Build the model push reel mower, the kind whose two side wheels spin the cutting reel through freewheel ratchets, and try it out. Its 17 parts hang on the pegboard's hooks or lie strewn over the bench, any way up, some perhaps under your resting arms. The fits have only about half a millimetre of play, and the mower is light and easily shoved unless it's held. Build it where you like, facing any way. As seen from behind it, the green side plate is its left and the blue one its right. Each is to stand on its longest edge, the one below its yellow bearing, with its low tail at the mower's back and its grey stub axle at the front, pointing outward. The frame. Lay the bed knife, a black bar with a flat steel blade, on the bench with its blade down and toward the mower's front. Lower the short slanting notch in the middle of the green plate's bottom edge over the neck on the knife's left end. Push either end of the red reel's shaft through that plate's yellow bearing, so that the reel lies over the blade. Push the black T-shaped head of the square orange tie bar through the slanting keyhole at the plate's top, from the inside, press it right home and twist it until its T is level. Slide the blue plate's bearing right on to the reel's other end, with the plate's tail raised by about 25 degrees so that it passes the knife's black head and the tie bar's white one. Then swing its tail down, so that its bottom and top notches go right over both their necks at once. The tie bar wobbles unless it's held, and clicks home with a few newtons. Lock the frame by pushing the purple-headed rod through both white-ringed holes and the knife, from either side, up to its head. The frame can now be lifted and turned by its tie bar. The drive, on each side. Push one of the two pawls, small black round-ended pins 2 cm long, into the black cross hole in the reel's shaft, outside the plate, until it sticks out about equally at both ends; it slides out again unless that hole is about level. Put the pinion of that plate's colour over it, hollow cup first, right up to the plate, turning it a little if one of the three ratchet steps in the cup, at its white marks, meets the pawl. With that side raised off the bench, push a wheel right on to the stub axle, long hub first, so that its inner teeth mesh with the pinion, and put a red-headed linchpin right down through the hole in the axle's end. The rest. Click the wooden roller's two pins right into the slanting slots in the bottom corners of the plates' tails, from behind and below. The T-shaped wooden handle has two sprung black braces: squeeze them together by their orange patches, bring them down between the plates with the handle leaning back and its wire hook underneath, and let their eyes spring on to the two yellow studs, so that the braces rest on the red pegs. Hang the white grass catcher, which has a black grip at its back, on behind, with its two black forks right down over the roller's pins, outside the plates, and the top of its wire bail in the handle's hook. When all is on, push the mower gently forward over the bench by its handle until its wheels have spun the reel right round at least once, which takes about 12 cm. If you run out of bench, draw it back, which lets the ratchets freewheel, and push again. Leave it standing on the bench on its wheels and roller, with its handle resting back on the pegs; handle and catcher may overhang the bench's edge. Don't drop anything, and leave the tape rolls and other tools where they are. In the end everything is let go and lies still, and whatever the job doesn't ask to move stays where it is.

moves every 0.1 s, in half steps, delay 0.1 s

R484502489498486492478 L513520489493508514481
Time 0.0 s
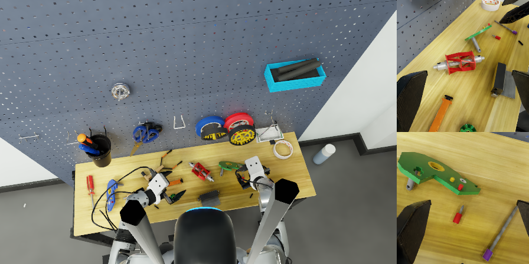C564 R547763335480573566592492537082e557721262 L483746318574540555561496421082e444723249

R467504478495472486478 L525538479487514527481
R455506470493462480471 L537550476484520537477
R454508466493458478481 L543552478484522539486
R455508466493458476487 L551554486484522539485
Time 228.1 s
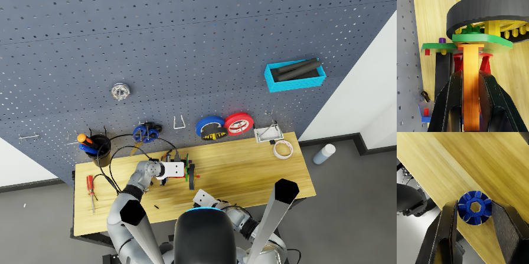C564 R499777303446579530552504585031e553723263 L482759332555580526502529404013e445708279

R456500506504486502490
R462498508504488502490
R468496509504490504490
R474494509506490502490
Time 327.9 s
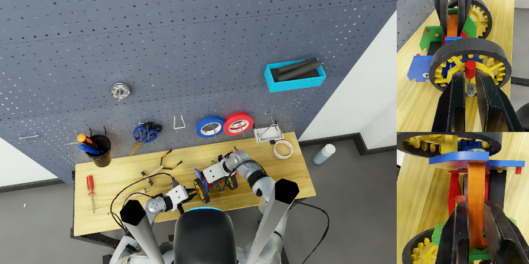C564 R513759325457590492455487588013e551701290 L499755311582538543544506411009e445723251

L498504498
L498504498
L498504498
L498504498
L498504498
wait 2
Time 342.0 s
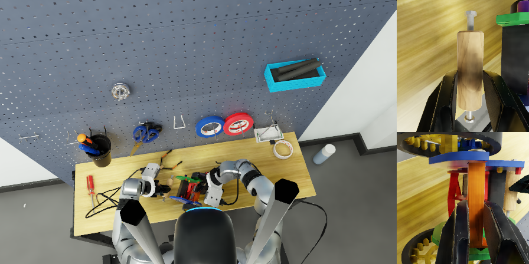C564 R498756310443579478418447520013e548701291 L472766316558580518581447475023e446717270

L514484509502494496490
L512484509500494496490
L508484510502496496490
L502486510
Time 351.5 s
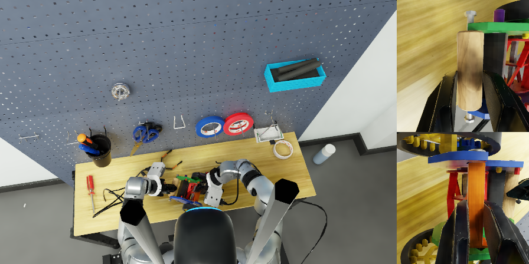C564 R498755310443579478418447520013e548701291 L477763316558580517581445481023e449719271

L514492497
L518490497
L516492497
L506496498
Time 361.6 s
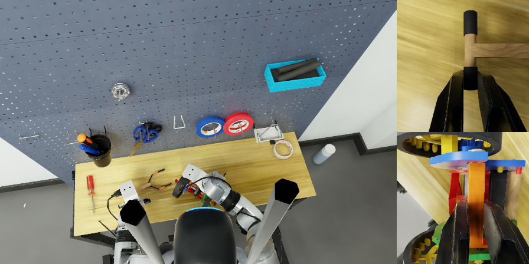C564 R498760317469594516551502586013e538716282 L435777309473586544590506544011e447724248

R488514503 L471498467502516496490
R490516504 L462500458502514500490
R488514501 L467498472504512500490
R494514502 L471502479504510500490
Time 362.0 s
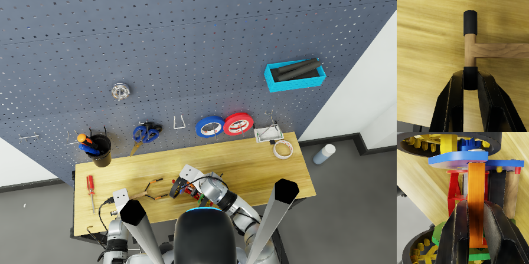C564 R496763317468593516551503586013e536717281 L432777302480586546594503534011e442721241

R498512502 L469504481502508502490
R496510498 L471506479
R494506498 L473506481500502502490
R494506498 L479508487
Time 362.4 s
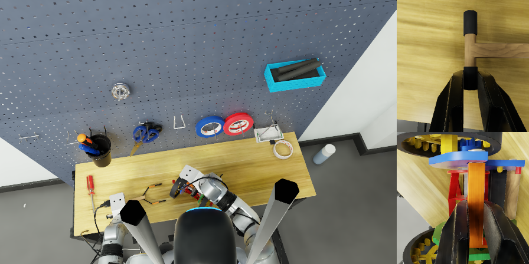C564 R496765317468593516551502586013e536717280 L429778300484586549596502528011e439719239

R494508500 L480512491
R496510498 L482516491
R496508498 L484516493
R496506498 L486510495
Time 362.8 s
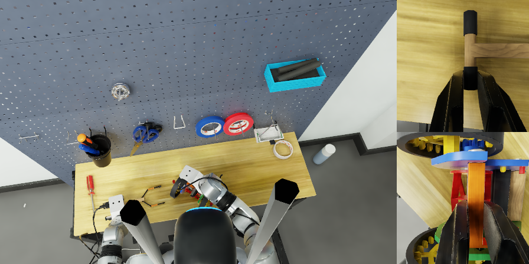C564 R496766318468593517551502586013e535717280 L428780299485586549596502527011e439718238

R496502498 L486506495
R496502498 L486502495
R494502496 L486500495
R496502496 L488500497
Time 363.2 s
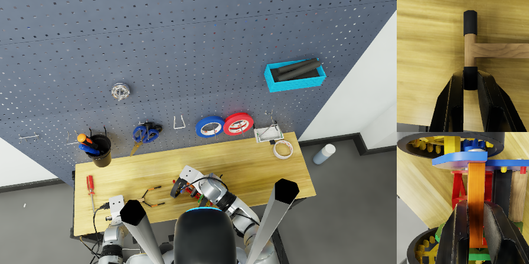C564 R496766318468593517551502586013e535718280 L428781299484586549596502527011e439719239

R496502498 L488500497
L488500495
L490498498
L494498498
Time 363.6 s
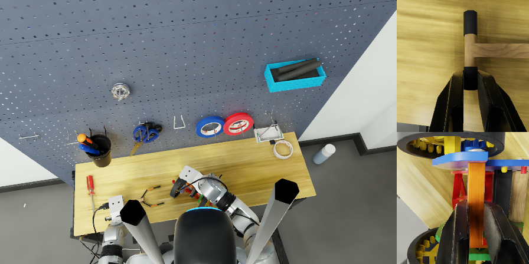C564 R496766318468593517551502586013e535718280 L427781299484586549596503528011e439719239

L496500498
hold
hold
hold
R500500498500500500516 L500500498500500500516
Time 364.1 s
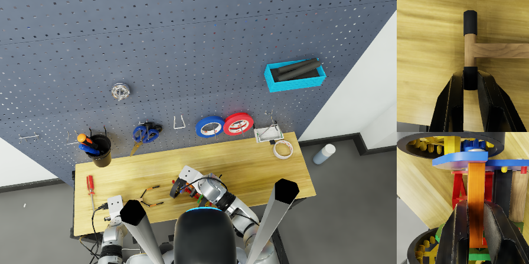C564 R495766318468593517551502586013e535718280 L427781299483586549596503529011e439719238

R500500498500500500516 L500500498500500500516
R500500498500500500513 L500500500500500500513
R504502498
R504502498
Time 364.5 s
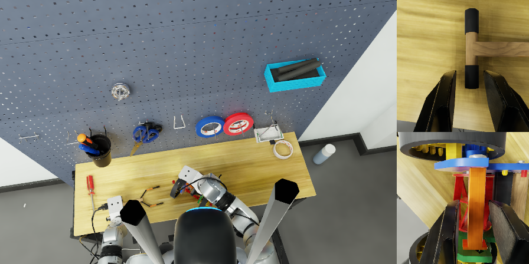C564 R495766318467593517551502586028e535718280 L427781298483586548596503529026e439719238

R504502498
R504502498
R512478493 L506476490500502500505
R521452489 L513452477500506500505
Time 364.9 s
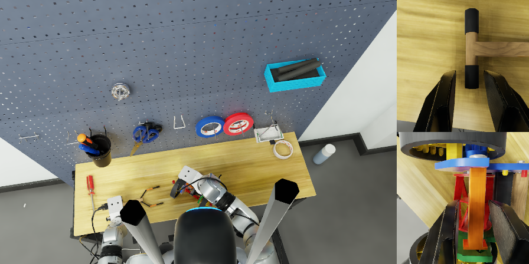C564 R495765317468593517551502586028e536718280 L427781298483586548596503529027e439718238

R535438486505510512500 L523452485498522500512
R541436484511516523500 L528462505500534500510
R543438486515522533506 L529478515498542498516
R544438492516524535506 L532488511496546498512
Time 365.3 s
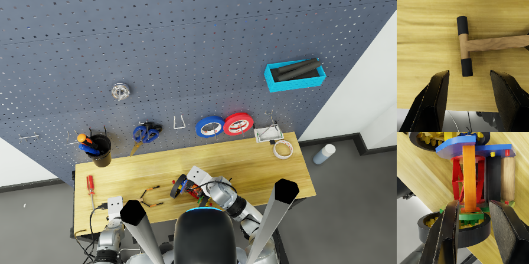C564 R503756314461589524558503582030e544720274 L430773297490586551599504512044e435714235

R544454490518526535505 L528492511496548500514
R546466490520526535500 L527492513498546500509
R546488490521526533500 L523492515498546500512
R548500492523524533500 L521496513498546500508
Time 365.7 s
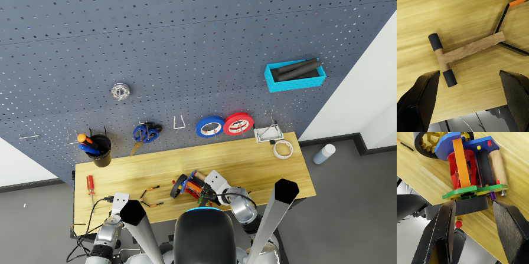C564 R512752310449578538569511571035e550724259 L435771300505586550599504484061e431710239

R544516494523524533500 L522500511498546502512
R540524494524524535500 L522500511498544502509
R536534502523524533500 L520502511496544502509
R534542508523524533500 L518504511496544502505
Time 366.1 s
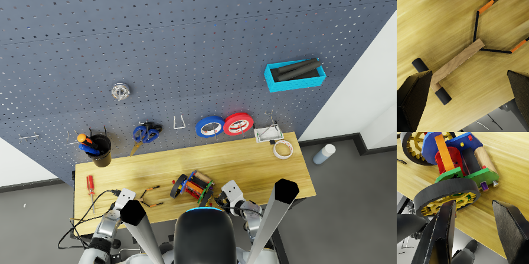C564 R518756308444564552577517562035e550726243 L439770302517586547592503460074e429707243

R525548517521524533500 L518506511496546502500
R523556519519526533500 L518508509496546504500
R521558519517524533500 L514510509496544504500
R519556517515522529500 L510512504496538504500
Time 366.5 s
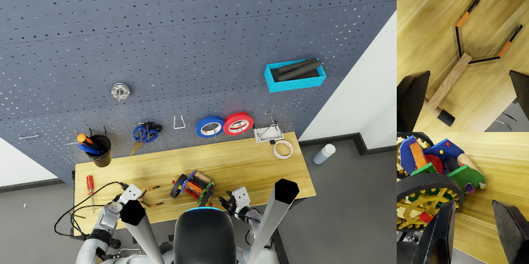C564 R522765312442546568581526552035e546726239 L443771305530587540577503436077e428707249

R516546511511518523500 L506510502498530502500
R510528500503512512500 L512512505498532502505
R506514494500506506500 L516512511498538502505
R502504494 L517514513498542502500
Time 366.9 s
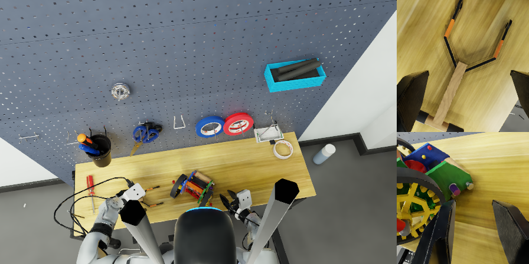C564 R525771315445535576583532546035e544728244 L446772307538587531559503419081e430707254

R500504494 L510514506496536502500
R498502494 L508514502496530502500
R498502494 L506512502496526502500
R498502496 L508510506498526502500
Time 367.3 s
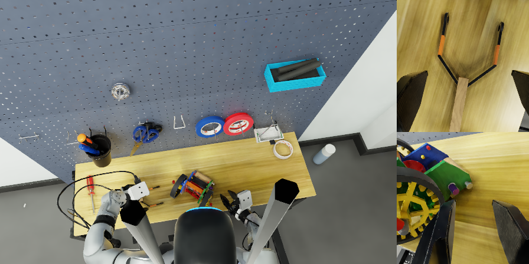C564 R525771314445535576583532546035e544728244 L449774309542588522543502410081e432709260

R498502496 L508508508498526502500
R498502496 L506508506498522502500
L500506500498512500500
L496504498
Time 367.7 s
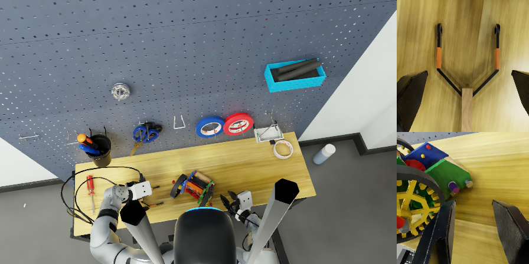C564 R525772314445535576583533545035e544728244 L451775310545588515530502405081e435710265

hold
hold
L502498504
L502498504
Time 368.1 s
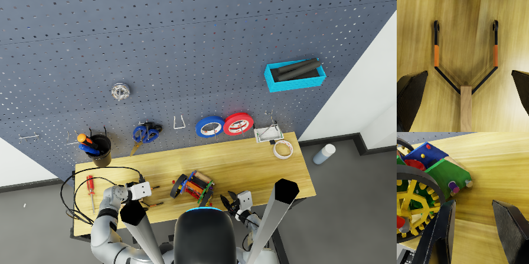C564 R525772314445535576583533545035e544728244 L450776309545588515529501404081e435710265

hold
hold
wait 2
L506510504
L514518509500500502500
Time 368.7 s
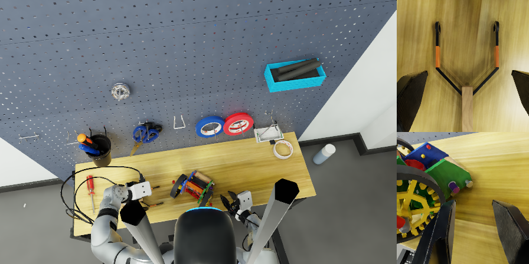C564 R525772314445535576583533545035e544728243 L451776310545588515529501404081e436711266

L512522507
L506520504
L504518502
L504516502
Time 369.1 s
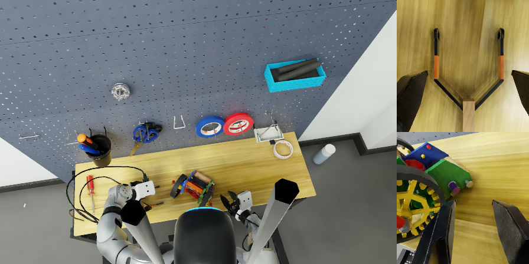C564 R525772314445535576583533545035e544728243 L453779311545588514529501404081e439712268

L504516502
L506516502
L500512500
L500508500
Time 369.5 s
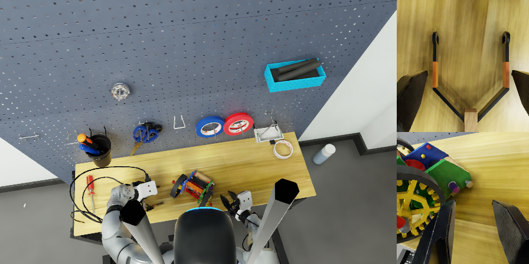C564 R525772314445535576583533545035e544728243 L454781311545588514529501404081e441713270

L500506498
L502504500502502500469
L500502500502502500469
L500502500500502502482
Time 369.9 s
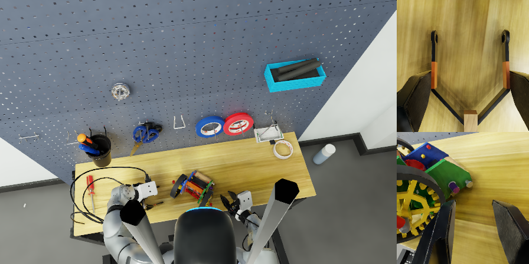C564 R525772314445535576583533545035e544728243 L454782311545588515529501404067e442714271

L500502500500502502488
L500502498500502502488
L500502498500500500488
hold
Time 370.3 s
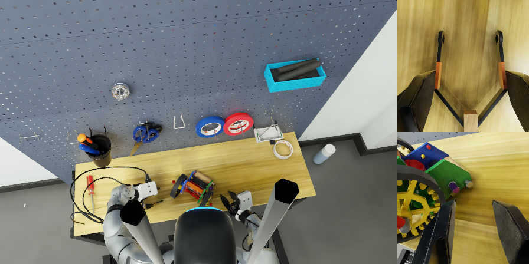C564 R525772314445535576583533545035e544728243 L454782312544588515528502404064e442713271

hold
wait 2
L500474498500504502490
L502448496500508504490
L508434496502522510490
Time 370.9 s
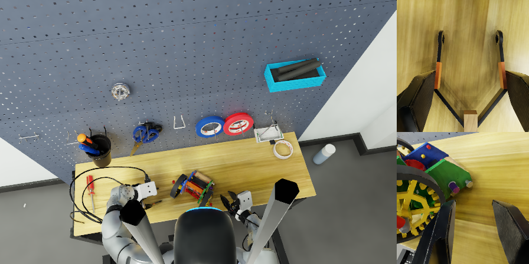C564 R525772314445535576583533545035e544728243 L453781311542590514527502404064e441712270

L524432503503534512490
L524442499501542514490
L518448495501546518490
L512450497503544520490
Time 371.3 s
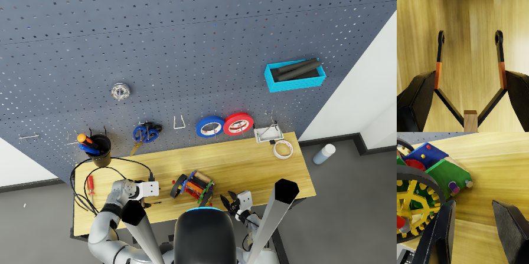C564 R525772314445535576583533545035e544728243 L455771310537593506508503400064e434707267

L514452495503544520490
L512452497503544520490
L512452499505544520490
L514454499505544520490
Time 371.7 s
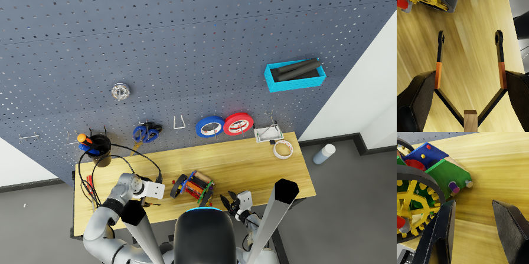C564 R525772314445535576583533545035e544728243 L457763308527596498481503402064e432703269

L520456501507544518490
L522460505509544518490
L522462507509546518490
L526464509511546517490
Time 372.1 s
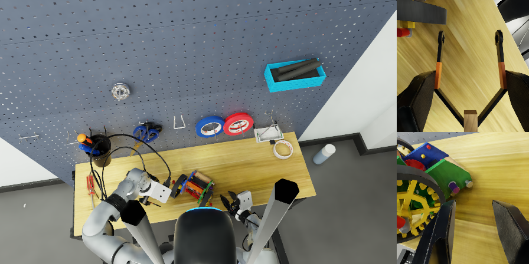C564 R525772314445535576583533545035e544728243 L460757308515599495456502410064e432699272

L532466509511546515490
L538470512513546513490
L539472514513546513490
L541476518515546513490e521480533
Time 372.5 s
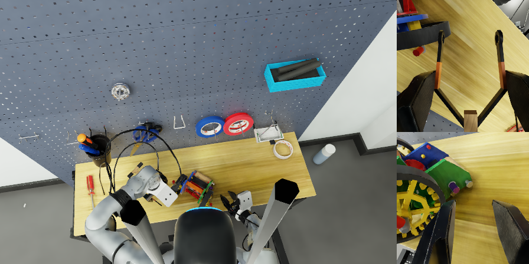C564 R525772314445535576583533545035e544728243 L465752309505600498433502425064e434698276

L543476520515546513490e522478535
L547482518516546511490
L551486516516548509490
L549484522518548507490
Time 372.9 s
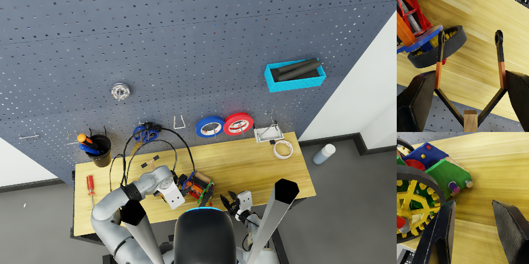C564 R525772314445535576583533545035e544728243 L473749311499600505415502447064e439695281

L547482524520546507490
L549484526520546507490e531480529
L549484528520544505490e531476529
L545488530520544505490
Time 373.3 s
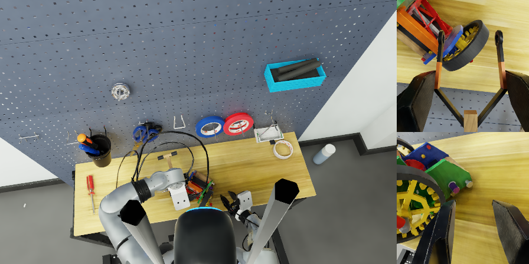C564 R525772314445535576583533545035e544728243 L481747315498599516404502472064e444694286

L545496526518544503490
L545492532522544501490
L546492534522544501490
L546492536524546499490
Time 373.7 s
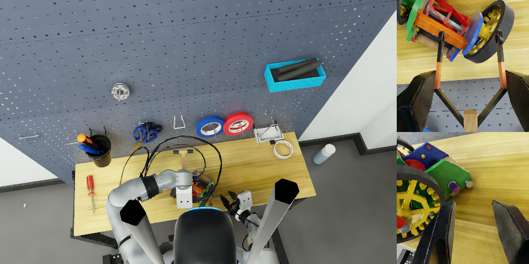C564 R525772314445535576583533545035e544728243 L490748319502596527400502503064e449692289

L544494536524544497490
L542494538524544497490
L546494538524544495490
L546498540524544497490
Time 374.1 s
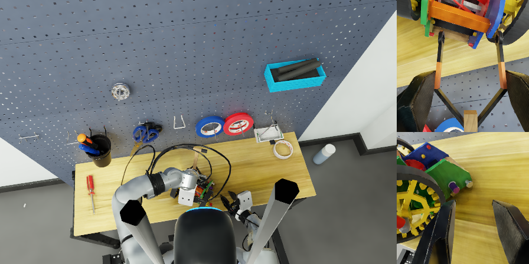C564 R525772314445535576583533545035e544728243 L496749323511593535403502526064e453692291

L544502540524544495490
L535512532520532497490
L523518523516520499490
L517520517512510499490
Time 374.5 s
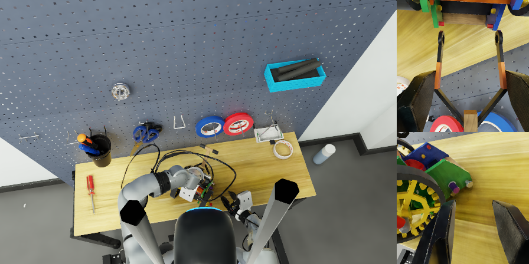C564 R525772314445535576583533545035e544728243 L503752327522589540412500548064e456693292

L511516515510506496490
L510510510508504496490
L506506508506502498490
L506506506
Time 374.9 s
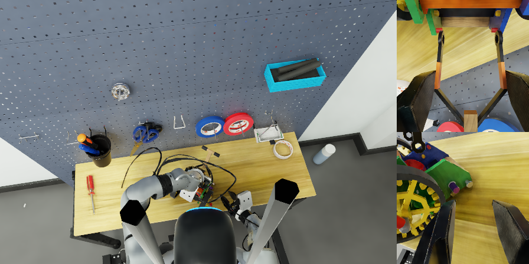C564 R525772314445535576583533545035e544728243 L503756328524588542414499551064e458695292

L506506506
L506506504
L506502506
L508496506
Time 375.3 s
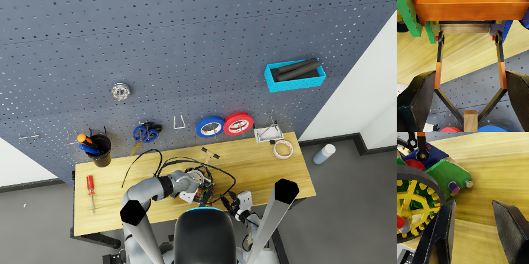C564 R525772314445535576583533545035e544728243 L503759328523588542414498551064e458697291

L508492508
L508492506
L508492508
L508492506
